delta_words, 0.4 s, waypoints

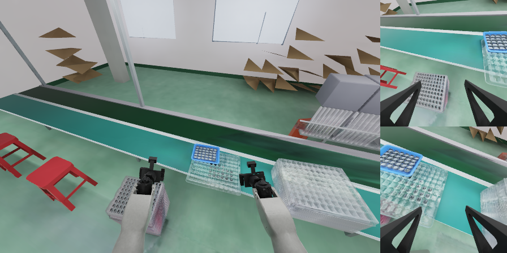R 349 758 433, 9 65 76, 99 -15 1, 89. L -224 723 449, -7 60 80, 99 14 -2, 89. Base. Head 0 40. Camera 924, -1 65 76, 100 1 0

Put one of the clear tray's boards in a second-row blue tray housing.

R right 0 L right 0 tipaway 0 B517489514
